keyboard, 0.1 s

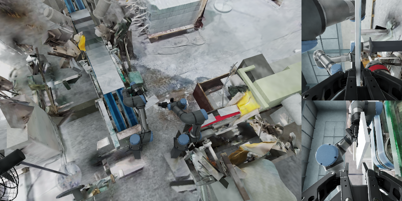R 149 2103 1004, -100 -1 8, -1 100 1, 34. L -5 2126 1052, 58 0 -82, 0 100 0, 10. Camera 2627, 2 89 45, 100 -2 0

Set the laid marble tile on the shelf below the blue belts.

R> a8 f5 w1 x1 L> x10
